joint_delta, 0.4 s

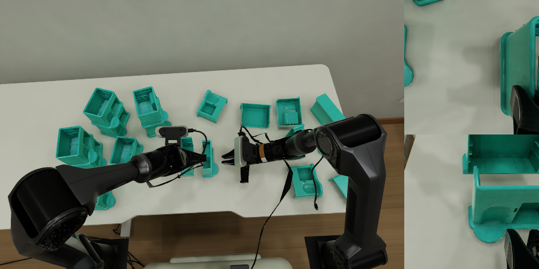R joints 18 130 -48 -78 -55 12, 280 -41 63, 3 85 -53, 100 -3 1, 12. L joints -46 103 -51 33 32 -74, 272 101 111, 33 0 -95, 2 -100 0, 2. Camera 25 8 852, 40 3 -91, -1 -100 -4

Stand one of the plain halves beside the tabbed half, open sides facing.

R504509501498491505499 L477569492595457394498
